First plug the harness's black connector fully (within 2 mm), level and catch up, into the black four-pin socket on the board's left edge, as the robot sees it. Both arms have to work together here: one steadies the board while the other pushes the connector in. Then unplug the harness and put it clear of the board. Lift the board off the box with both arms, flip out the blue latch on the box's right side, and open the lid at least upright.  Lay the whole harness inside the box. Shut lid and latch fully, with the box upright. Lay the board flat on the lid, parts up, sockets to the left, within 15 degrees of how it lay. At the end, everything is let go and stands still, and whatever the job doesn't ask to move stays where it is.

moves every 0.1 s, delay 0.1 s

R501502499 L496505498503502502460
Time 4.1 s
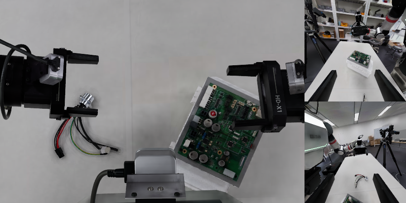C581 R535700282400494497496519598087e595705218 L477711289597525498501488401087e412704226

R502505499500501499500 L491510495506504504460
R503511497501503497500 L482521490511509510460e475483501
R504514495501504496500e516487486 L475529485515513514466e468477500
R506519494501506495500e520484482 L469535483518515516479
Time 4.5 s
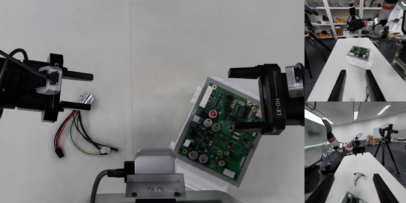C581 R536703281400497500499518598087e596704216 L472716286593535493491502400036e407700226

R507524491501506494500 L466538482520516517492
R508528490501507493500 L465538481520516517500e476478489
R510530491501508492500e508488477 L466537480520516517500
R510531490502508492500e510485477 L466538480520516518500
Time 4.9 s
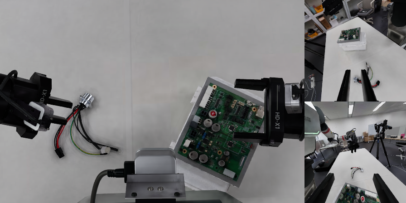C581 R539713278401506510511515598087e600700207 L459732278578561487465526410022e397691223

R509531488501508492500 L467538480520516517500e480476481
R510531489501508492500 L466537480520516517500e479472479
R510531490502508493500 L464537479520517518500
R511531490502509493500 L468536480520516516500
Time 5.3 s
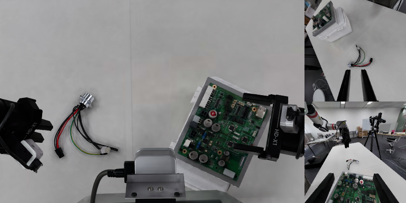C581 R543726274404517522523509597087e601696198 L444748271556583493436538433022e390683214

R511531490502509492500e495493480 L471537480519515515500
R510528491501508492500e496493483 L482540484513511512500e502499480
R508526490500507494500 L494543489509507508500e508510489
R506521493501506495500 L506545495505504504500
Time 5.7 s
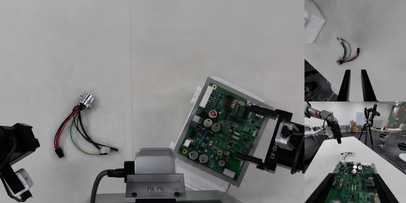C581 R548739270410527534536503593087e598694190 L435764265537593506417536457022e391682205

R505517494501505496500 L514546498
R504511496501503497500 L514533502
R503508497 L509521502
R502504499 L504510501
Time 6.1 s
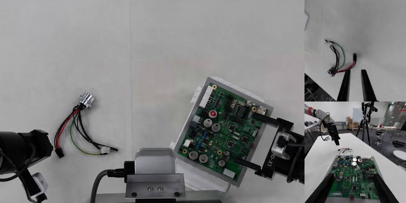C581 R550745268413531539541499591087e595694187 L439780264535593507416535459022e397690205

L502503500
hold
hold
R499505499500501500500 L504508500501499501500
R497511498500502500500 L508516500502498502500
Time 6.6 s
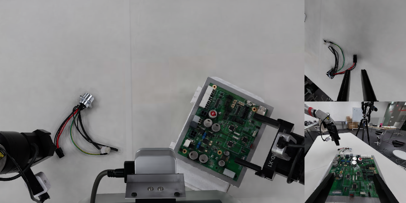C581 R550746268414531540541499591087e594695187 L439782264535593508416535459022e398692206

R497513498 L510520500
R499513499 L509522501501499501500
R499512500 L506516502
R499511500 L505509500
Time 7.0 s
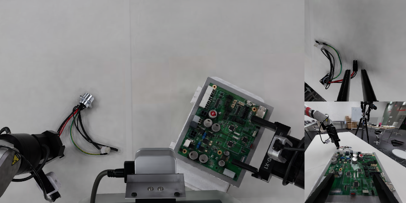C581 R550751267414531541543499590087e592696187 L443790265533594510416534458022e403697206

R499506500 L502504501
hold
hold
hold
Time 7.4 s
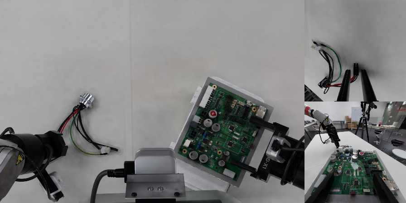C581 R549753267414531541543499590087e592697188 L444791265533594510416534458022e404698206

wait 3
R500502500
hold
R500502500
R500504500
R501505500
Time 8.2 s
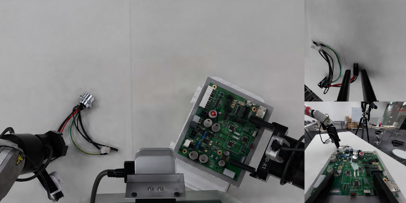C581 R549753267414530541542499591087e591698189 L444791265533594510416534458022e404698206

R501506499
R501507499
R502507499
R502507499e501497496
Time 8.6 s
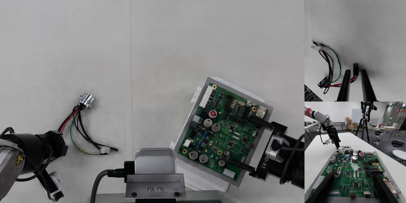C581 R549753268413529541542499591087e591698189 L444791265533594510416534458022e404698206

R502508498e501497496
R502508498e500497495
R502508498e499497495
R503508498e499497495
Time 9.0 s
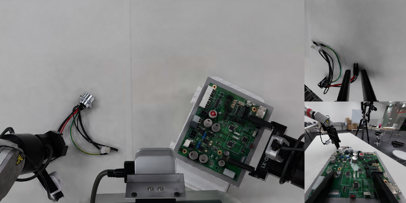C581 R549753268413528541542499591087e592698189 L444791265533594510416534458022e404698206

R503508498499501497500 L500500500500500500479
R503509498499501497500 L500500500500500500479
R503509498 L500500500500500500489
R503508498 L500500500500500500489
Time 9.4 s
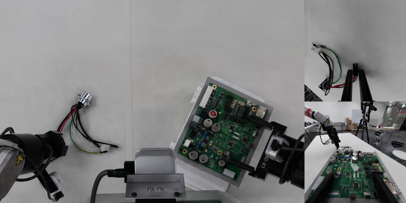C581 R548753268413528541542499591087e591698189 L444791265533594510416534458012e404698206

R503508498 L500500500500500500489
R503508498 L500492500
R503509498 L500484500
R503509498 L500471501
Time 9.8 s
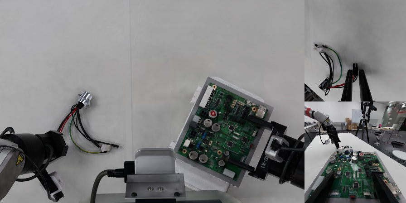C581 R548753268413528541542499591087e591698189 L444789265533594510416534458012e403697206

R503509498 L500461501
R503509498 L509463507498497501490
R503509498 L517469511496495502490
R503509498 L531475522495493503490
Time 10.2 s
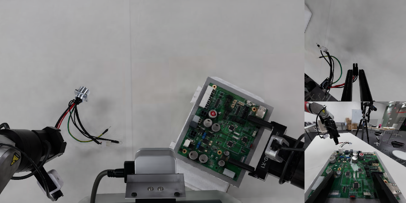C581 R548753268413528541542499591087e591698189 L446776266531595508417531454012e401695207

R503509498 L540481528493490504490
R503509498 L550482532492489504490
R503509498 L551482534491488505490e532513567
R503509498 L552482535491488505490e526496579
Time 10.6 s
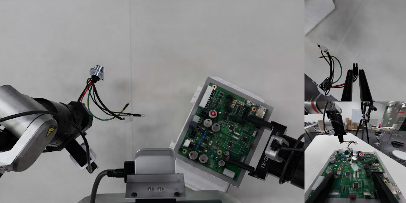C581 R548753268413528541542499591087e591698189 L462768277524597500424519437012e411702224

R503509498 L549482534491489506490
R503509498 L550483525492489505490
R503509498 L551484518493489504490e536480555
R503509498 L551488501495488503490e534487535
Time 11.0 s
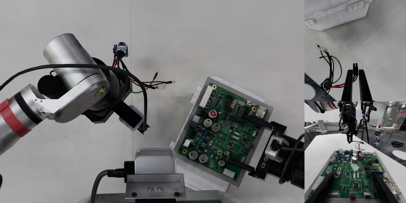C581 R548753268413528541542499591087e591698189 L483761289518598490438504422012e422699253

R503509498 L552490489498487501490
R503509498 L547493480499490500490
R503509498 L541494480500491500490e523499508
R503509498 L530489484501495500490
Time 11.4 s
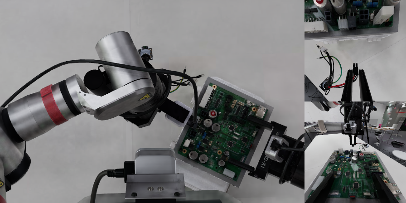C581 R548753268413528541542499591087e591698189 L503758285518598490453499411012e435696262

R503508498 L521484489
R503508498 L515488492e507488513
R503508498 L513493493
R503509498 L506496496
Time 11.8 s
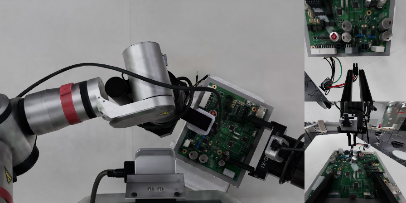C581 R548753268413528541542499591087e591698189 L512754281518598491456500410012e440694266

R503509498 L503498497e500496503
R503509498 L501499498
R503509498
R503509498 L502499499
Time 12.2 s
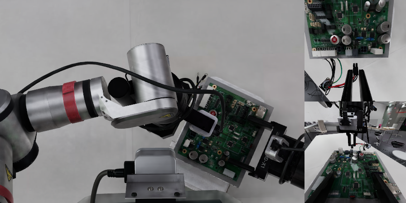C581 R548753268413528541542499591087e591698189 L513753281518598492456500410012e440692267

R503509498 L502499499
R503509498
R503509498
R503509498
R503509498
R503509498 L503501499499501501490
R503509498 L505502498499503502490
R503509498 L504502498500503502490e506488511
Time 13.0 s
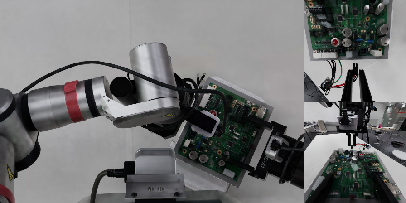C581 R548753268413528541542499591087e591698189 L514753280517598491455499411012e441692268

R503509498 L504502497e504485513
R503509498 L503502499
R503508498 L504501499
R503508498 L505501498e505489509
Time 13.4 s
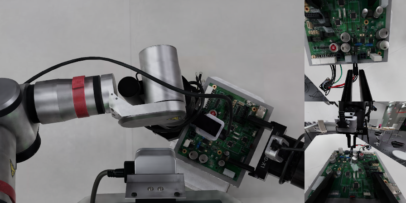C581 R548753268413528541542499591087e591698189 L516753279516598490453499412012e443688272

R503508498 L505501498e505485511
R503509498 L503501500
R503509498 L504501499
R503509498 L505500497499501500490e506488508
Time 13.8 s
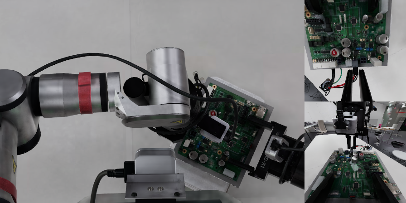C581 R548753268413528541542499591087e591698189 L518754278516598490453499412012e445684274

R503509498 L507500496e506485510
R503509498 L506500496
R503509498 L505500496500501498490
R503509498 L505500496
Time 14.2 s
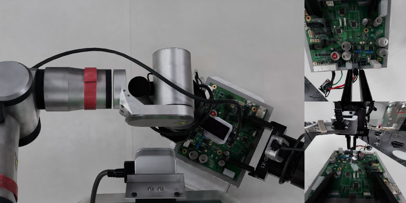C581 R548753268413528541542499591087e591698189 L519753278515598490452498412012e447681277

R503509498 L505500496e502495503
R503509498 L504500496e502495503
R503508498 L504500496
R503508498 L504500496
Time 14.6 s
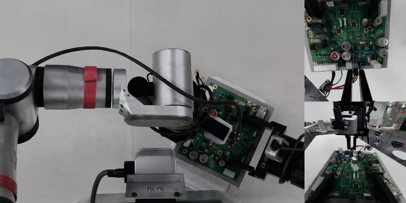C581 R548753268413528541542499591087e591698189 L520753278516598490452499412012e447679277

R503509498 L504500496
R503509498 L504500496
R503509498 L504500496
R503509498 L504500496
R503509498 L504500496
R503509498 L501500498
R503509498 L498501500499500500490
R503509498 L495501502
R503509498 L492501504e496490505
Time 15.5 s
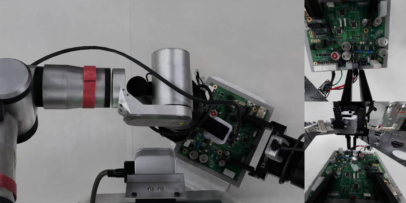C581 R548753268413528541542499591087e591698189 L519753278517598490451499413012e446679278

R503509498498501498500 L484502509e489488506
R504509497498501498500 L476501513
R504509497498501497500 L470503517
R504509497499500497500 L467505517
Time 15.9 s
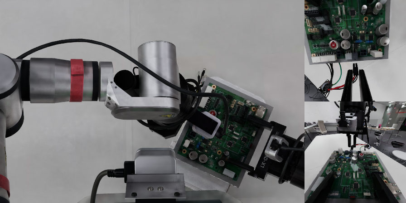C581 R548753268413528541543499590087e591699189 L513754281517598489451498413012e441675279

R504509497499500497500 L456508521502498501490
R504509497498501497500 L448510523503498501490
R504509497498501497500 L442513520505496501490
R504509497498501497500 L440515515507493501490
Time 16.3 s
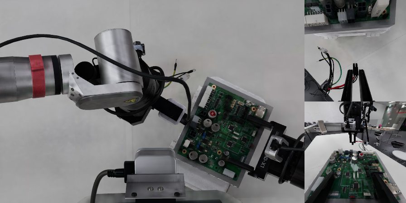C581 R548753268413528541543499590087e591699190 L495757289517598493452502412012e426673276

R504509497498500497500 L439517511508493501490
R504509497499500497500 L439517511508493500490
R504510497499501497500 L438516510508493500490
R504510497498501497500 L437516510509493501490
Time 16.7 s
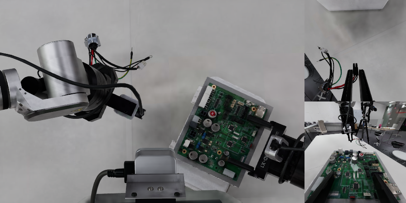C581 R548753268413528541542499591087e591699190 L471763293518598506461513409012e408671267

R504510497498501497500 L438516509509493501490e466498468
R504510497498501497500 L438516509508493501490e471499468
R504510497498501497500 L440516510508493501490
R504510497498501497500 L441515511508493501490
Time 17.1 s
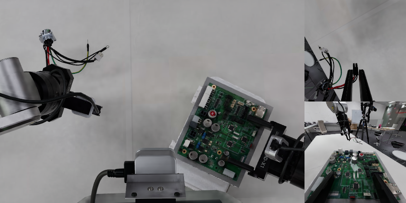C581 R548753268413528541543499590087e591699190 L448769297517596521470525408012e395669255

R504509497498501497500 L452518508506495501490
R504509497498501497500 L461521506505496502490
R504509497498500497500 L477530502503497501490
R504510497498500497500 L487537500
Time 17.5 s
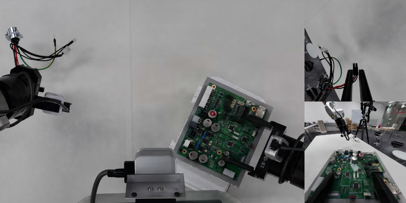C581 R548753268413528541543499590087e591699189 L431777300515594531476534409012e392670248

R504510497499501497500 L494533499
R504510497499501497500 L494527499
R504510497498501497500 L496518499
R504509497498501497500 L496512498e504510496
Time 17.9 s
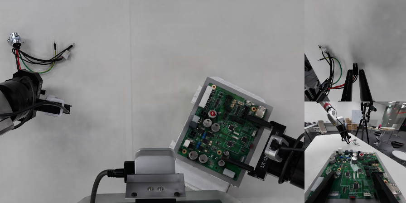C581 R548753268413528541543498590087e591699189 L429789300516594531476534409012e396678249

R504509497498501497500 L496506499e501506496
R504509497498500497500 L495502499
R504510497498500497500 L495501500
R504510497498500497500 L495501500
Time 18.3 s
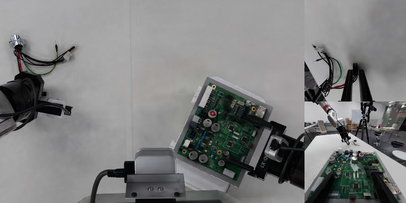C581 R548753268413528541543499590087e591699189 L430791300516594531476534409012e397681248

R504510497498501497500 L495501500
R504510497498501497500 L496501500
R504510497498501497500 L497500499
R504510497499501497500 L498500500
R504509497499501497500
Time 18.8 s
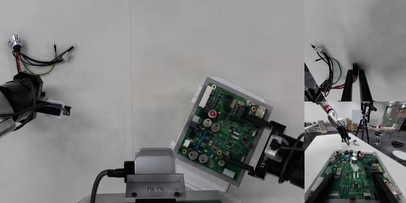C581 R548753268413528541542499591087e591699190 L429791300515594531476534409012e397680248

R504505497498501497500 L498493498500500501540
R504501497498501497500 L497485495500500500540
R504490497 L497472491500500500540
R504480498 L495463487499500500540
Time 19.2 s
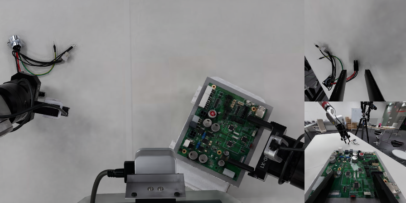C581 R548752268414530541543499590087e592697188 L428787298514594531476533409047e394677247

R504480500499500497500 L506464488498502500534
R505485500497500495500 L515469488497502500519
R507493500496500492500 L534473489494504498506
R509499500494500490500 L544476489492505499500
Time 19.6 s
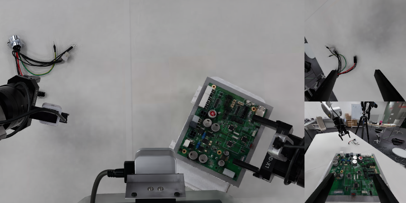C581 R550746267416536540543499590087e596692185 L432773293515595526474529408086e389668245

R511502500492500486500 L553477489491506499500e511506516
R512503500491500483500 L557477488491506498500e515511518
R512504499491500483500 L559475489491506497500
R513504499491499483500 L558475488491506498500
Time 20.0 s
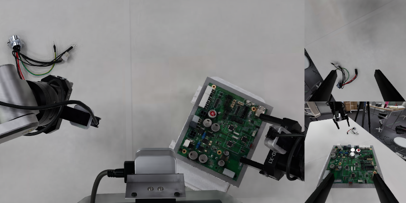C581 R555747268427558535543501590087e604685186 L453764288518598511468516407086e394670253

R513503499491499483500 L557475488491506498500
R512503500491499482500 L558475488491506498500
R512503500491499482500 L558477489491506498500
R512503500491499483500 L558479489492505499500
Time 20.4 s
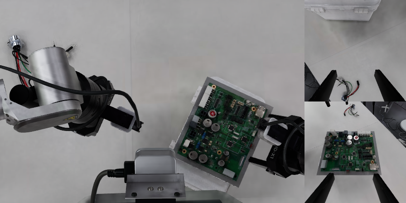C581 R561749267446580525543502590087e612679193 L477754283521598495460504408086e407674264

R512503501491499483500 L558485490495503499500e546512522
R511502501491499483500 L560490491497503499500
R509501502493499486500 L555495491
R507501502495499489500 L552498491
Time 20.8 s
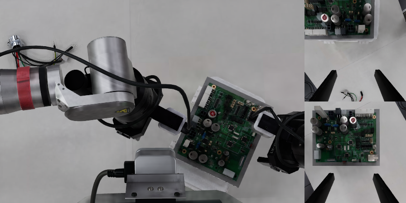C581 R566751267468594513544503590087e616680203 L501749279522597487457497410086e425678273

R505501501496500492500 L536500494
R503500500497500495500 L524499496e523491509
Re508491511 L510500499e511489508
Re507490507 L502500500
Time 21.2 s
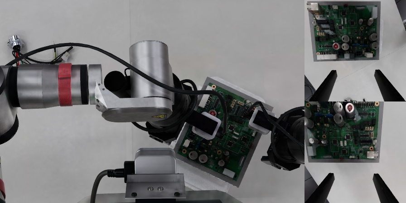C581 R568751267478597507544503590087e616682209 L515748277522597487456497410086e438679277

hold
hold
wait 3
R499496502502500502500 L499499500501499500500
R496492504503500503500 L499498500502498500500
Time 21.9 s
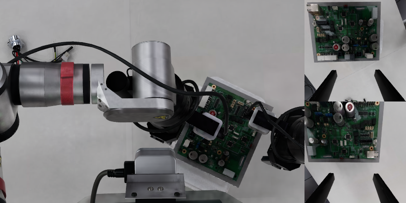C581 R568751267478597508543503590087e618679210 L515748277521597487456498410086e439678278

R497503503 L500510499
R497515502e499502503 L501522498e504504498
R497522501e497506504 L502523496e506505498
R497523501 L503519498
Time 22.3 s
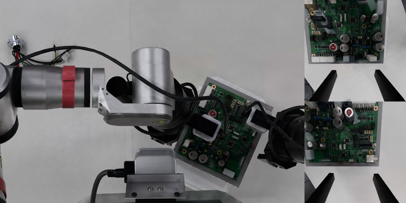C581 R566754269476596510543502590087e618680210 L515754277522597489458499409086e439679277

R494514503 L506511497
R492505505 L507504494
R494500504501500501500 L507500495
R496499502 L505499496500500499500
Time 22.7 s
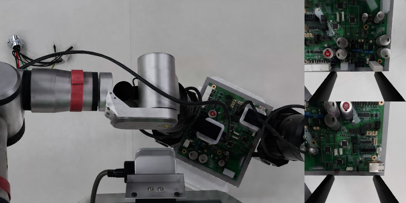C581 R564758270476596510543502590087e616684212 L517757276522597489457499410086e442680276

R494498503501500502500 L507498495500501498500
R492497504502500503500 L509497493499502497500
R490496505502500503500 L512496490499502497500
R488495506502500504500 L514495488498501496500
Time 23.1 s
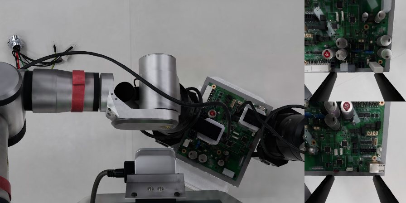C581 R564758270475596510543502590087e615684212 L517758276521597489457500410087e442681276

R489495506502500504500 L514495489498501496500
R489496506502500504500 L513495489498502496500
R489496506502500504500 L513495489498502496500
R489495506503501504500 L513495489498501496500
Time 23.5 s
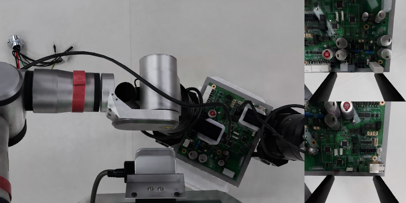C581 R564758270475596509543502590087e615684212 L517758276521597490457500410087e442681276

R489495506503501503500 L513495489498501496500
R489495506502500503500e501500503 L513495489498501496500
R489495506502500504500e501499504 L513495489498502496500
R489495506503500504500 L513495489498502496500
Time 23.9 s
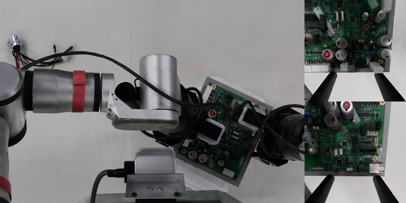C581 R564758270476597510543502590087e615684212 L517758276521597490457500410087e442681276

R489495506503501504500 L513495489498501496500
R489495506502501504500 L513495488498501496500
R489495506502500504500 L513495488498501496500
R489495506502500504500 L513495489498502496500
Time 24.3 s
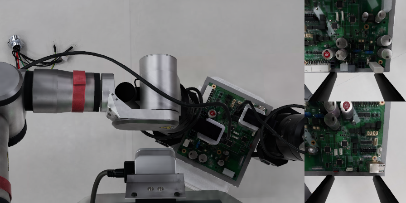C581 R564758270476597510543502590087e616684213 L517758276521597490457500410087e442681276

R488489506503500504500 L514489488498502496500
R487482507503500504500 L515482487498502495500
R485477506503500504500 L513476487498502495500
R482476506503500504500 L509474488497502495500
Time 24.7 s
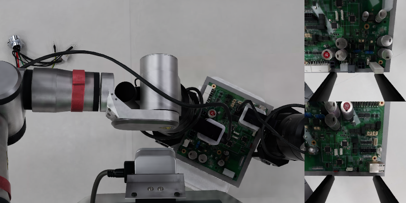C581 R563755270476597509543502590087e616683213 L517755276520597490457500410087e441680277

R471483505503500505500 L498481487497502495500
R460489505503500505500 L488488488498502495500
R447492503503500505500e487522523 L475493486498501495500
R439492503503499505500e482525530 L467494486498501495500
